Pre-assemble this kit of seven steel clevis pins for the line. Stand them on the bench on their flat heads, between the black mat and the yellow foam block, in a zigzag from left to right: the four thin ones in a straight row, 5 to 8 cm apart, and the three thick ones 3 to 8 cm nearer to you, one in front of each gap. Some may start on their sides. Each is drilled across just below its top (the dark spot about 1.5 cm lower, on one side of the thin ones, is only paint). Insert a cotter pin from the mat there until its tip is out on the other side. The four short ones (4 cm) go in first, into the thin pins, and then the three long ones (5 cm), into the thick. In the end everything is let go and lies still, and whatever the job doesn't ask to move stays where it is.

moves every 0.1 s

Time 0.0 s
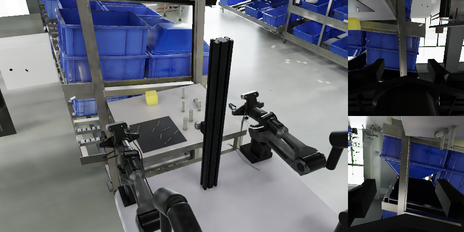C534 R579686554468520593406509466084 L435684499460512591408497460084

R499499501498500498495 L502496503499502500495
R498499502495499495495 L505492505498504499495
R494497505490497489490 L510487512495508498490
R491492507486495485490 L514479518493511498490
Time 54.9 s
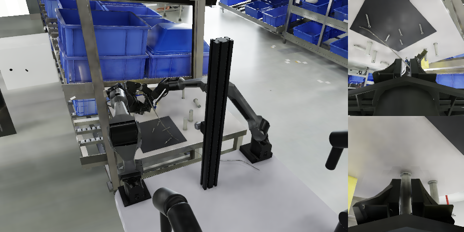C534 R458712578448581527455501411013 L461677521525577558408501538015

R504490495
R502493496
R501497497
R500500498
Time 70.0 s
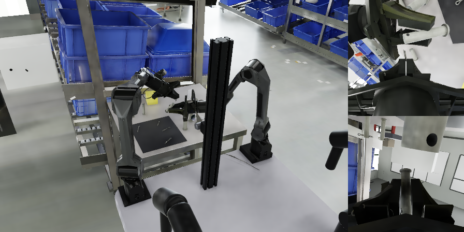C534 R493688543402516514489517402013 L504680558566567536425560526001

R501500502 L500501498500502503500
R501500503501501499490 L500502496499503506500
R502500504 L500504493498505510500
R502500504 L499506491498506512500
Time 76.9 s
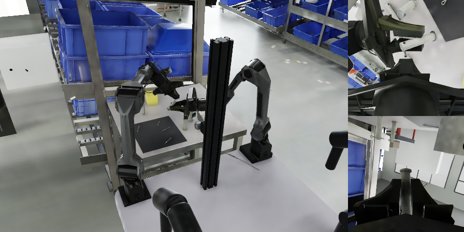C534 R495688549403516518485518403013 L505681559556578528418547532000

R500500502 L487483520502497503500
R501497511501505497490 L475493519502492508500
R503494521502509495490 L467505518502487512500
R510490537502516490490 L460525514504483517516
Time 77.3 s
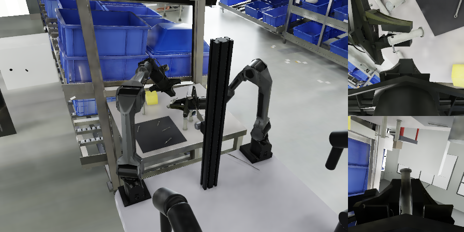C534 R495685552404517523481519404013 L498681564545583531411539525003

R517488550502522487490 L456538512506481520516
R530487557498527483490 L458547505511485521509
R541485562496531483490 L461549498513490522500
R551483556491532484490 L469549488513497520500
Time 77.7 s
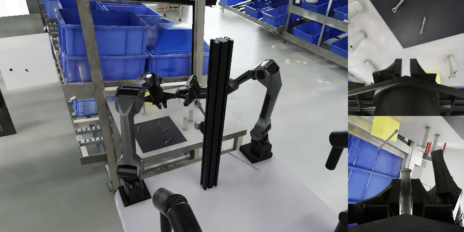C534 R505679569418532548458524413013 L485701562520589540402517511015

R557493541485530482490 L476538490517501517500
R557500518478524482490 L486521493517505513500
R555503501474519483490 L493512496516507510500
R545503483474511486490 L498501501513506506500
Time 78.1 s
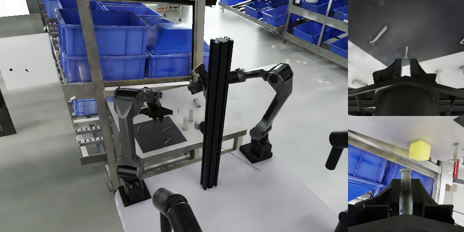C534 R522675576440554559437514423013 L480712555510587548401504514015

R536502473475505489490 L500495505511505504500
R524504472480500492490 L500491509509504502500
R516505475484498493490 L501490510508504502500
R509508484490498494490 L501490509507504502500
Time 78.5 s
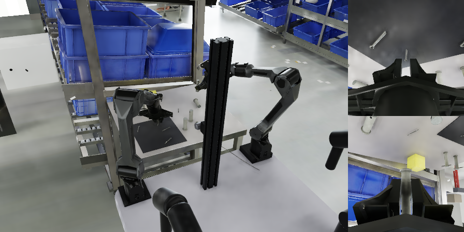C534 R529673569444567550435503424013 L480713555510586551401503515015

R506509490493498495490 L500490509507504502500
R504510494495498495490 L500490509507504502500
R503510495496499495490 L500492508505503502500
R503510496496499496490 L500495505503502502500
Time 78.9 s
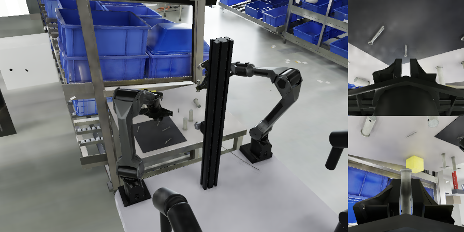C534 R530673569444568548436502423013 L481711556510584554401501517015

R503510496496499496490 L500497503
R502509496497498496490 L500498502
R501507498498499497490 L501498502
R500505499 L501498501
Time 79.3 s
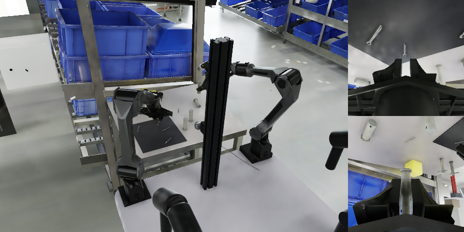C534 R531674567446570546437502423013 L480711557510583555402499518015

R500504500
R500503500
R500502500
hold
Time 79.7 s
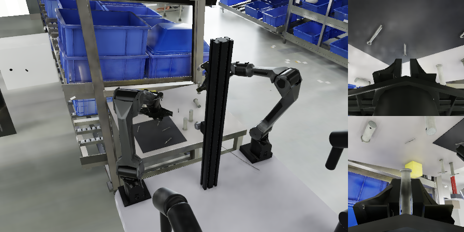C534 R531675567446571546437502423013 L480711557510583555402500518015

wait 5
L500503500
L500506500
L500511500
L500516500
L500520499
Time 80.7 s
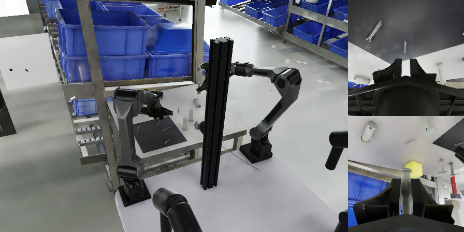C534 R531675567446571546437502423013 L481711558510582557402500518015

L500522497
L499519496498501500500
L499516496
L499513496
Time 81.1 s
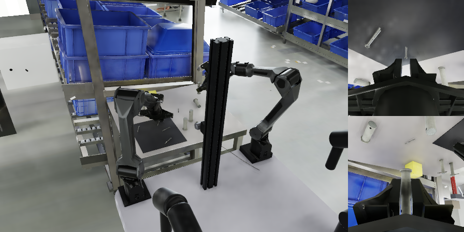C534 R531675567446571546437502423013 L481714558511581557402500519015

L498512496
L497511496
L497511496
L497511496
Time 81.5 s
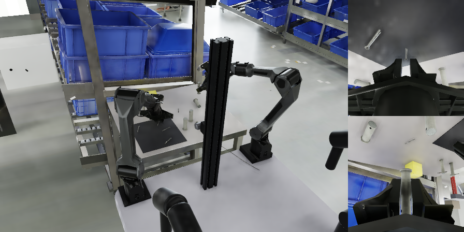C534 R531675567446571546437502423013 L481715558511582556402500519015

L497509497
L498505498
L498505498
L499505498
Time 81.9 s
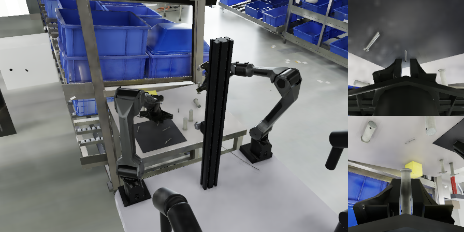C534 R531675567446571546437502423013 L481715558511582557402500519015

L499504497
L499504497
L499504498
L499504498
L499503498
L499503498
L499503498
L499503498
L499503498
L499503498
L499503498
L499502498499500500495
L499502498499500500495
L500503498499500500493
L501502498499500500494
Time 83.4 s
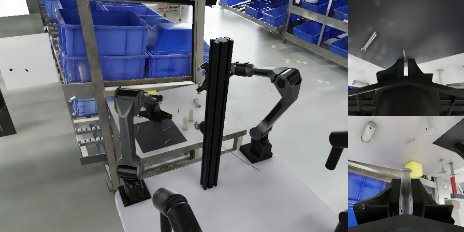C534 R531675567446571546437502423013 L480715558511582557402500519005

L502502498499500500495
L504502497
L505502497
L505502497
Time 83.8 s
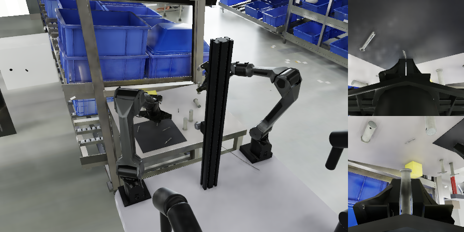C534 R531675567446571546437502423013 L479715558511582557402500518001

L504503497
L504502497499501500505
L504501497
R499501501 L504496498
R498502501 L503491498499499500500
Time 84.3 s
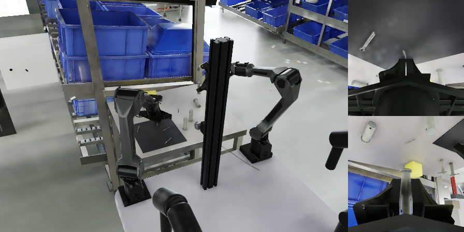C534 R531675567446571545437502423013 L480715558511582557402500518001

R493507504505499501490 L502479501497497498500
R488511507509498502490 L501468503495495496500
R479517508515495505490 L504457506495495492500
R472519506519493507490 L508447512497495488500
